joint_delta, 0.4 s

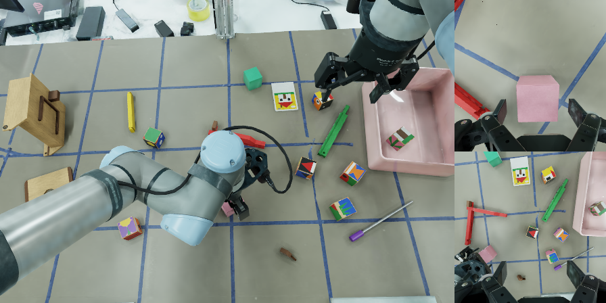R joints 89 -92 91 -89 -88 3, 480 -235 350, 0 3 -100, -7 -100 -3, 87. L joints -121 -107 -116 -46 90 30, 374 -1 60, 0 -1 -100, -87 -50 0, 88. Camera 177 -20 801, 41 3 -91, -2 -100 -4

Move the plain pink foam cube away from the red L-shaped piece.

R500500500500500500501 L500482491526500496500
